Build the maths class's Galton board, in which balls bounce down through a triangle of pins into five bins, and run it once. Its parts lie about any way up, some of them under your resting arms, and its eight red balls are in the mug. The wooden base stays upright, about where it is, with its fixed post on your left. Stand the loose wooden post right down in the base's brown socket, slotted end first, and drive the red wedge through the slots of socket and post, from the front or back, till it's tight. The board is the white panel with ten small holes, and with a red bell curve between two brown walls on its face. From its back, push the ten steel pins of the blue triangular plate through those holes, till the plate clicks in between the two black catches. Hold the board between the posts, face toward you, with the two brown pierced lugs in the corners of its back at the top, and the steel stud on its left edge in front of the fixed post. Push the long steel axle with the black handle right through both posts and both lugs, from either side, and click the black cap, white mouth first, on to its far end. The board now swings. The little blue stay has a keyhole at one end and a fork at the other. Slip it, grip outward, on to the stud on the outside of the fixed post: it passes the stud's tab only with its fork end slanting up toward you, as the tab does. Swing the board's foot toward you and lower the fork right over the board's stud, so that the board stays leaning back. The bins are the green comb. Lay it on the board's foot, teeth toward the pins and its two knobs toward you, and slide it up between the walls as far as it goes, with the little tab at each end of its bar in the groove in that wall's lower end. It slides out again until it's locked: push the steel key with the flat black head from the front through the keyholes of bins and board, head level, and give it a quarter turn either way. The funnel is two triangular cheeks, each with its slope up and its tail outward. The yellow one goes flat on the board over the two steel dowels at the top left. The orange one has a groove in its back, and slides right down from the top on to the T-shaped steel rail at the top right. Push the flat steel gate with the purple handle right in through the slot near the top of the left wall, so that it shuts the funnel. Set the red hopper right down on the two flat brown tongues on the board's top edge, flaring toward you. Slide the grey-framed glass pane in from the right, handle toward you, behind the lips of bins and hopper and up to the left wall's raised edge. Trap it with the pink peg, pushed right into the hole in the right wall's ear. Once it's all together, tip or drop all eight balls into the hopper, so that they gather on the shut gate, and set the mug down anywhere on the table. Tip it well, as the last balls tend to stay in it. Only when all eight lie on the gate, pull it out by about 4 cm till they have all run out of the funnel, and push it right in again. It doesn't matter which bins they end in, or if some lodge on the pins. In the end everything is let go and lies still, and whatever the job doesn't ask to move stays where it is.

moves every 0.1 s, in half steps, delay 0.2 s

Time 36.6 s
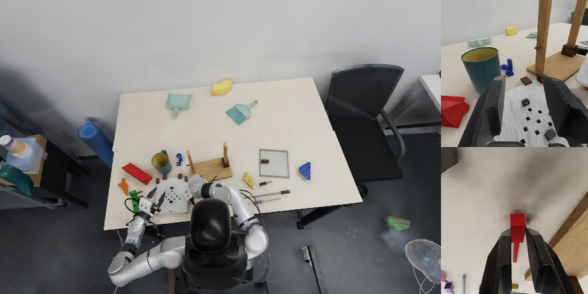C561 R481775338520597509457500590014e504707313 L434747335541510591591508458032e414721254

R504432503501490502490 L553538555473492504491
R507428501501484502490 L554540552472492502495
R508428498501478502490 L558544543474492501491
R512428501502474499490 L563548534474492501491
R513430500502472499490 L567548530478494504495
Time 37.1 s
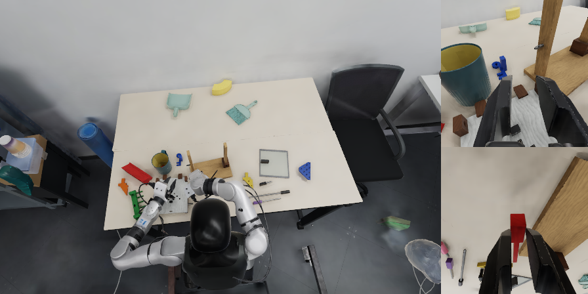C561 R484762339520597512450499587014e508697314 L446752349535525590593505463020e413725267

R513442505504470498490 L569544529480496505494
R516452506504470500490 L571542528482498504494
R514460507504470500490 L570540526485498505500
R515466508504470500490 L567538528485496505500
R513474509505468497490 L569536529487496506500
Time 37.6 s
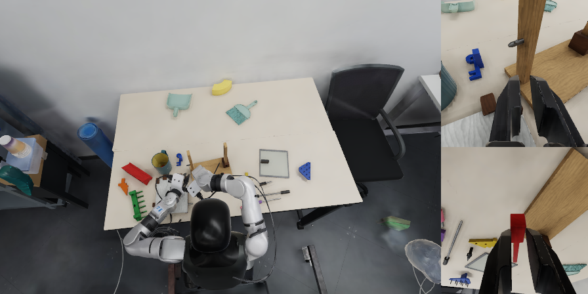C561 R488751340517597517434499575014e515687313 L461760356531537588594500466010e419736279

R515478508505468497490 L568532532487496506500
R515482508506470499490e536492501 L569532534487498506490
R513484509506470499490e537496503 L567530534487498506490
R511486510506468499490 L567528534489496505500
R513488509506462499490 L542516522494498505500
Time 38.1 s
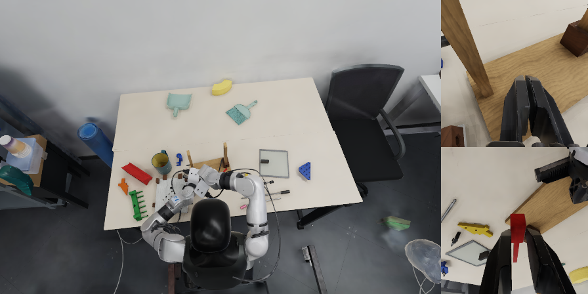C561 R493748342515597522419499559014e523684313 L477767363528547584595498470000e430743291

R519490511504458500490 L519504511
R523494511506456499490 L505492506
R521496512506456499490 L510486506505502502500
R522502509506454499490 L510484506507502501500
R523508511506454499490 L512484506507504501500
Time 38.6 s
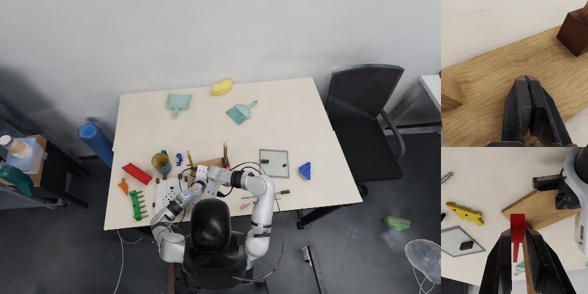C561 R499747344509596527406500534014e532684313 L481772365525552582596498472000e437745295

R523520511506454499490 L511486504
R521530512507454497490 L508490503
R519548511507458497490 L505494502
R516556510506462499490 L503496501
R511552510507470501490e519536511
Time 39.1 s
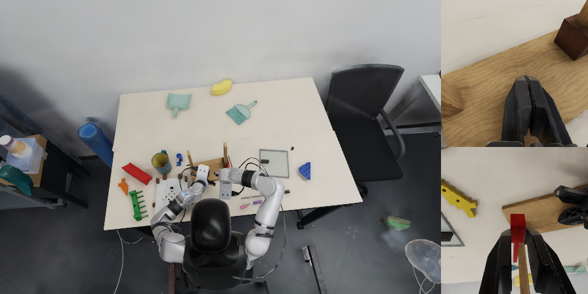C561 R505755346501595531400501502014e539687313 L482770366525550583596500471000e437744296

R508540512507476501490e515532508
R500528513507482501490
R493518514506486504490
R494514512505490502490
R498512510505490502490
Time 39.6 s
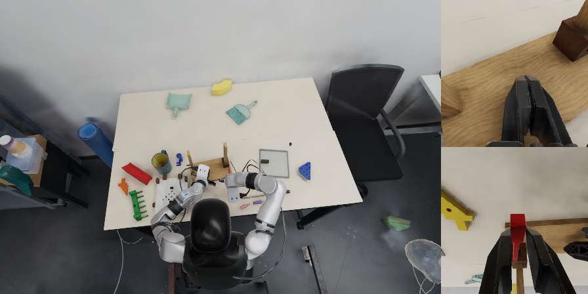C561 R508766347497595532401501485014e542693315 L482770366526549583596500470000e437744296

R495508509505492502490
R496508511505494502490
R495506509504494503490
R495506509504494503490
R495504509504496503490
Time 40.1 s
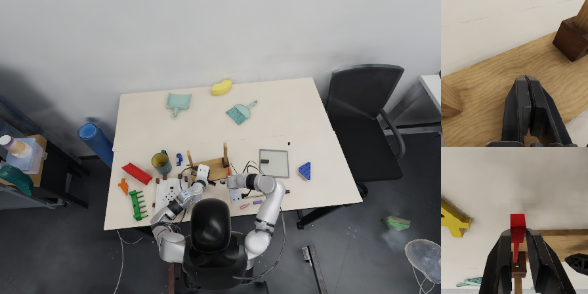C561 R509771347495595532402502480014e542696316 L482770366526549583596500470000e437744296

R494500507
R493494508
R493490508
R492490506
R492490506
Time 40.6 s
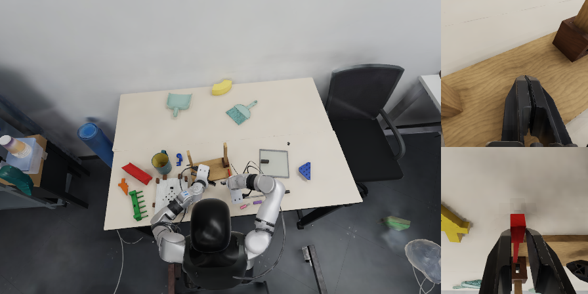C561 R510773347495595532402502478014e542697316 L482770366526549583596500470000e437744296

R492490506
R492490506
R492492506
R495494504
R497496504
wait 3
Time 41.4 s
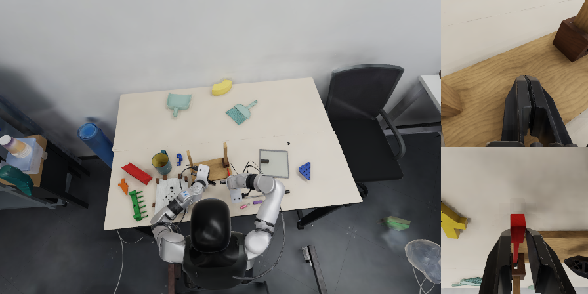C561 R509771348494594533402501478014e542697316 L482770366526549583596500470000e437744296

hold
R496500506500498500490 L500510500
R492498515 L502522499
R493498514 L498528496496498500500
R499498507 L494532492494498501500
L495522494
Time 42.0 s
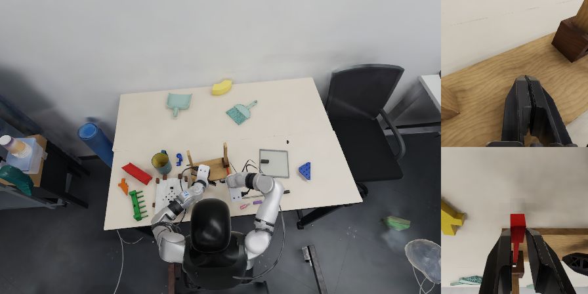C561 R508771350493594534403501477014e541697317 L483771366526549583595500470000e437745296

L497520493495500503500
L497520493495500503500
L496522491493500503500
L495526489493500503500
L493532486491498504500
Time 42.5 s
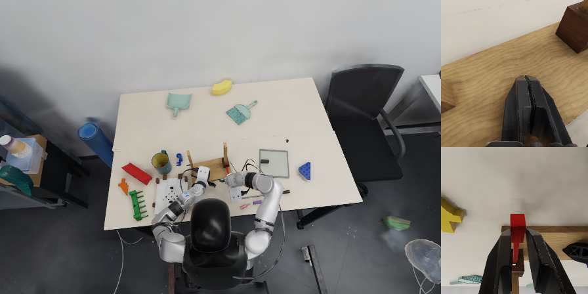C561 R508771350493594534403501477014e540697317 L482773365526550583595500470000e437745295

L493534486489498505500
L493534486489500505500
L495534485489500505500
L493532486489500505500
L492532484489500505500
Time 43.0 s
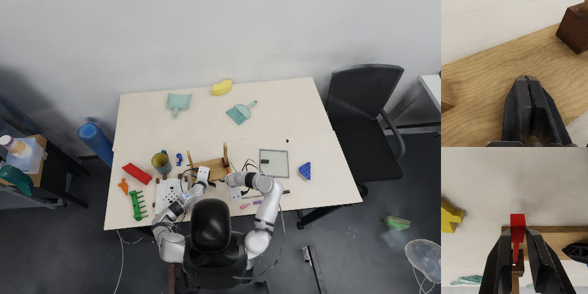C561 R508771350493594534403501477014e540697317 L482773366526550583596499471000e438746295

L492534484489500505500
L493532486489500505500
L493530486489500505500
L496528486489502505500
L496528486489502505500
L496526486491502504500
L496528486491500504500
L494528487491500504500
L494526487491500504500
L495526485491500504500
L495526485491500504500
L496526486491502504500
L493528486489502505500
R499500503 L493528486489500505500
R498500505 L495528485489500505500
R498500510 L493528486489500505500
R496500511 L496528486489502505500
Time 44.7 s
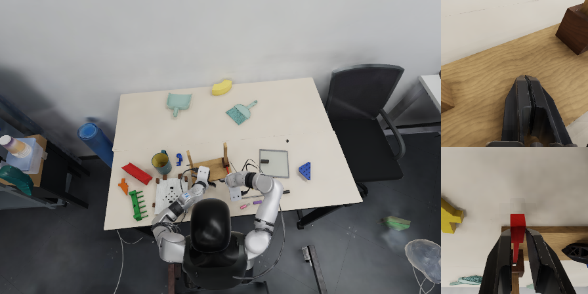C561 R508771350493594533403501477014e540697317 L482773366526549583596499471000e438746295

R498500510 L495528485489502505500
R498500510 L495528485491500504500
R498502505 L496526486491500504500
R499502503 L493528486491500504500
L495528485491502504500
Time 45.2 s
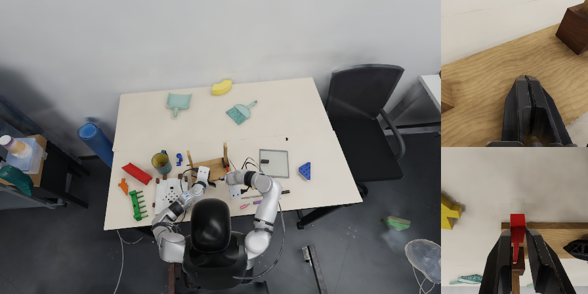C561 R508771352493594534403501477014e539697317 L482773366526549583596499471000e438746295

L496526486491502504500
L493528486489500505500
L493528486489500505500
L496526486491500504500
L496526486491502504500
L496526486491502504500
L495528485489500505500
L493526486489500505500
L495526485491500504500
L495528485489502505500
L494528487489502505500
L493528486489500505500
L493528486491500504500
L493526486491500504500
R498500505 L495528485491500504500
R496500511 L493528486489500505500
R498498514 L493528486489500505500
R498498514 L495528485489502505500
R498498510 L496528486489502505500
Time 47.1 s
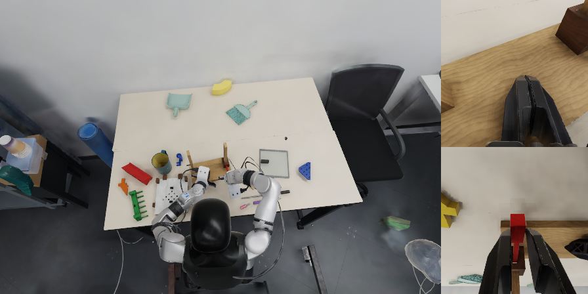C561 R507771354493594534403501477014e538698317 L482773366526549583596499471000e438746295

R500500504 L495528485489502505500
L493528486491500504500
L495526485491500504500
L493528486491500504500
L493528486489500505500
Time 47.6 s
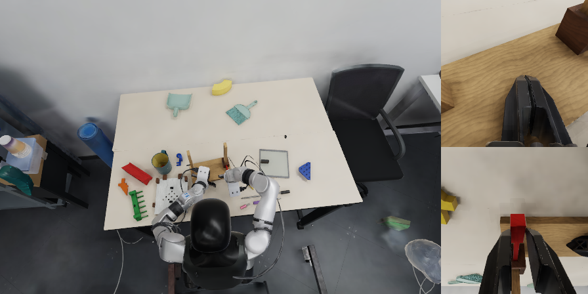C561 R507771355493594534403501477014e536698318 L482773366526549583596499471000e438746295

L493528486489500505500
L493528486489500505500
L495528485491502504500
L495528485491502504500
L494528487491500504500
L493528486489500505500
L493528486489500505500
L495528485491500504500
L496528486491502504500
L496526486491502504500
L495526485489500505500
R499498512 L493526486489500505500
R495498522 L493528486489500505500
R494498529 L493528486489500505500
R494500529 L495528485489500505500
R495498527 L495528485491500504500
R495498527 L493528486489500505500
R496498515 L493528486489502505500
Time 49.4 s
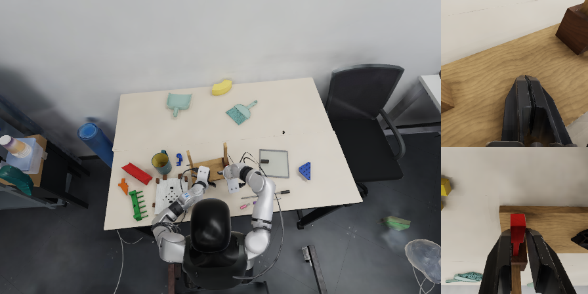C561 R506771361494594534403502477014e533700319 L482773366526549583596499471000e438746295

R498496514 L493528486489502505500
R497496512501500502490 L493528486489500505500
R497494517 L493528486489500505500
R498494519504500503490 L493528486491500504500
R497492521 L495528485491502504500
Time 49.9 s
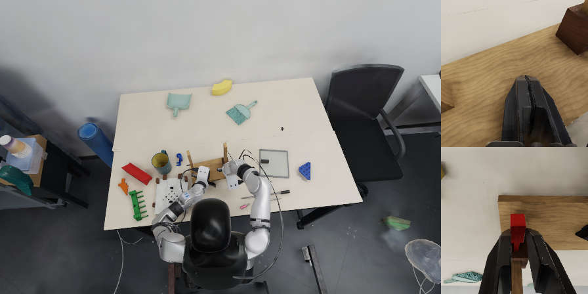C561 R505771363493594533403501477014e530701319 L482773366526549583596499471000e438746295

R498492523507502501490 L496528486491502504500
R497492521507502501490 L493528486489500505500
R498492519507502501490 L493526486491500504500
R499494516507502501490 L495528485491500504500
R499494516507502501490 L493528486489500505500
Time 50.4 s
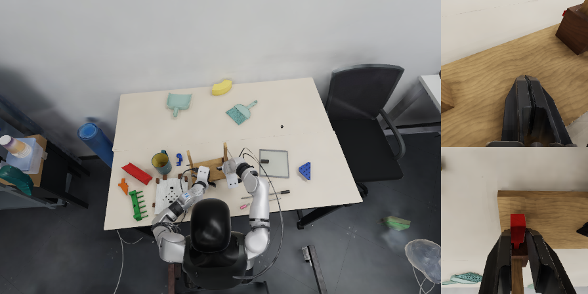C561 R505770364493595532403500477014e529702320 L482773366526549583596499471000e438746295

R499494516507502501490 L493528486489500505500
R499494516507502501490 L495528485489502505500
R498494514507502501490 L495528485489502505500
R498494514507502501490 L493528486489500505500
R498494514507502501490 L493528486489500505500
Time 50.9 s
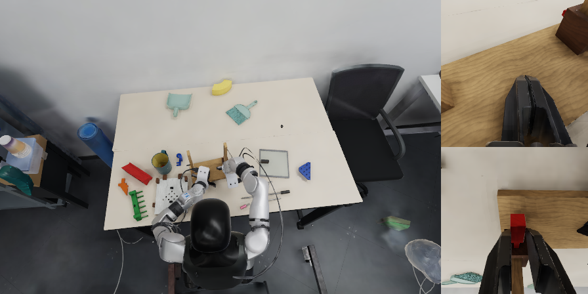C561 R505770364493595532403501477014e529702319 L482773366526549583596499471000e438746295

R498494514507502501490 L493528486489500505500
R498494514507502501490 L495528485489502505500
R498494514507502501490 L495528485489500505500
R498494514507502501490 L495528485489500505500
R498494514507502501490 L493528486489500505500
R498494514507502501490 L493528486489502505500
R498494514507502501490 L495528485489502505500
R498494514507502501490 L493528486489500505500
R498492519515502504490 L493528486489500505500
R498488523525502506490 L493528486489500505500
R497488521522502505490 L495528485491502504500
R496490520516502501490 L495528485491502504500
R499490521512502501490 L493528486491500504500
R498490519510502502490 L493528486489500505500
R498490519510502502490 L493528486489500505500
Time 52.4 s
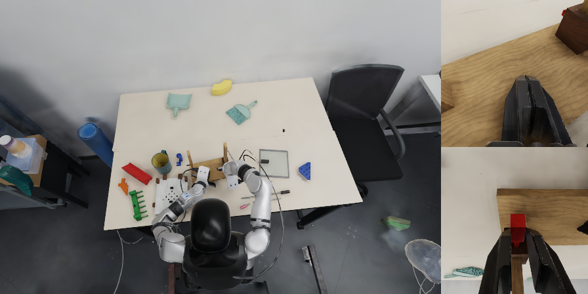C561 R505770365491592537403500477014e532701319 L482773366526549583596499471000e438746295

R498490519510502502490 L493528486489500505500
R498490519510502502490 L493528486489502505500
R498490519508502503490 L493528486489502505500
R500490518508502503490 L495528485489500505500
R500490518508502503490 L493528486489500505500
R499490516509502500490 L493528486489500505500
R499490516509502500490 L495528485489502505500
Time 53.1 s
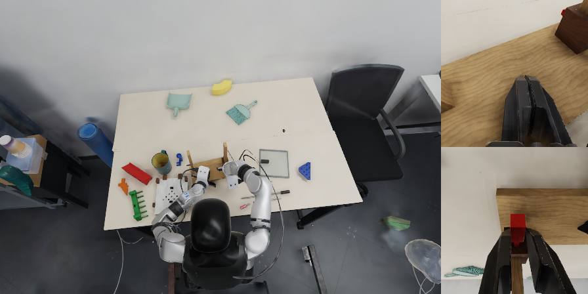C561 R505770365491592538403500477014e532701319 L482773366526549583596499471000e438746295

R500490518509502500490 L495528485489502505500
R500490518508502503490 L495528485489500505500
R500490518508502503490 L493528486489500505500
R499490516508502503490 L493528486489500505500
R499490516507502501490 L495528485489502505500
R500496509504500500515 L496512491493500503500
R500502500500500500515 L497496495496500502500
R502504495497498499511 L496478486
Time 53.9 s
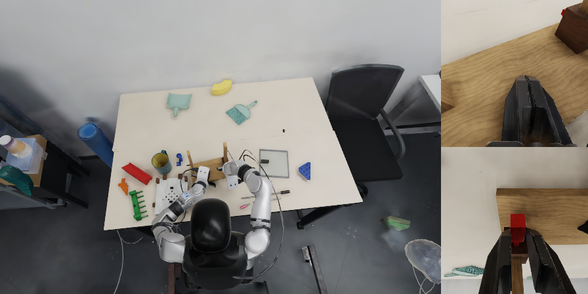C561 R504770366491592539403500477016e532701319 L482773366526550583596499471000e437745295

R503506488495498498500 L494458478501500497500
R504474480 L474440468
R506442471498500501500 L456422468508498494500
R491426477503504512500 L442426472508496494500
R473432486505506520500 L443434478510498493500
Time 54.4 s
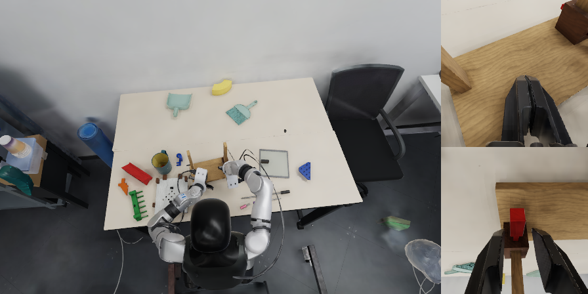C561 R505765365490591540403499477027e534698318 L476768359523553581596502472000e432743292

R466442494507506523500 L444442485510498493500
R465440501508506525500 L441442488510498493500
R464438504508508527500 L439440489511496490500
R463440506510508526500 L440442491510496493500
R463438506510508526506e518496491 L440442491512498492500
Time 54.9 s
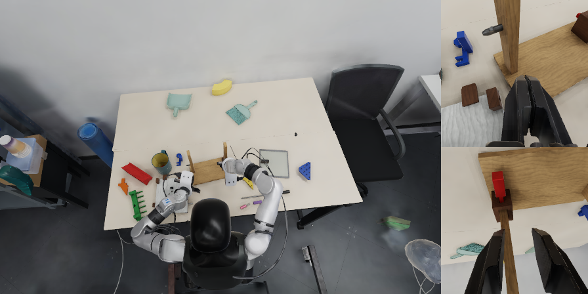C561 R500751365477585547403484483027e539691315 L461761353521552583596502474000e420735282

R461436507511508528506e516498492 L436444491512498492500
R461436507511508528500 L435446493513496494500
R462440505510508526500 L436446495514496493500e483460450
R461434507511508528500 L431448495517496494500e489464448
R463434506511508528500 L428450497516496497500
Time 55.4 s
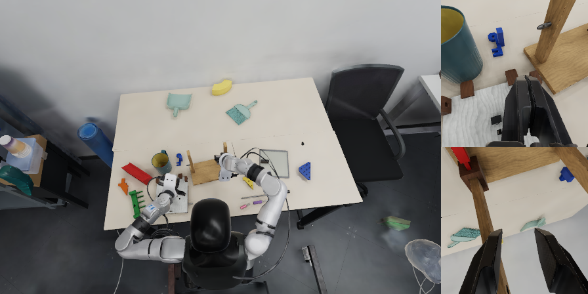C561 R494739368468576556406469488032e542690313 L448756349520552583597501476000e413725272

R463432506511508528500 L423444501520496499500
R461430507512508530500 L423448501520496499500
R463432506511508528500 L422452499519496502500
R463434506511508528506 L420454500519496502500
R463432506512508530506 L418458495517496503500
